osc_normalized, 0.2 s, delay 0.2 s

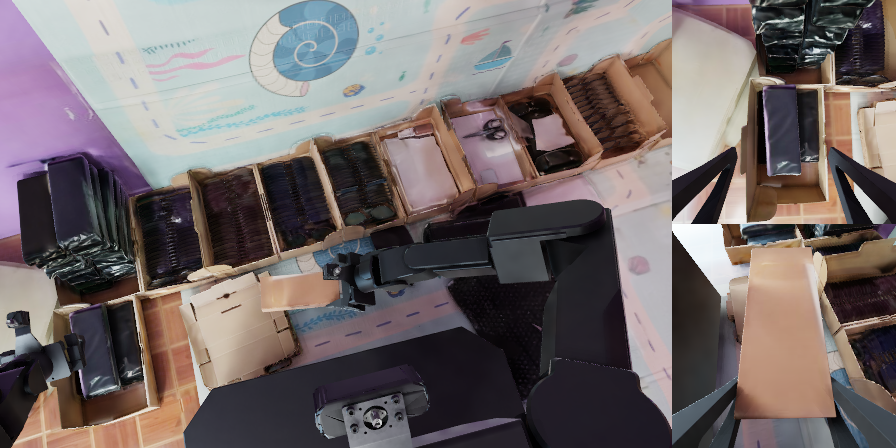R 333 -15 187, 10 72 -69, 99 -15 -1, 66. L 338 526 219, 50 1 -87, 4 -100 1, 86. Camera 96 30 1182, 35 -9 -93, -24 -97 0

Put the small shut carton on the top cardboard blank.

[-0.013, 0.155, -0.073, 0.000, -0.014, 0.043, -0.11, 0.000, 0.000, 0.000, 0.000, 0.000, 0.000, -0.73]
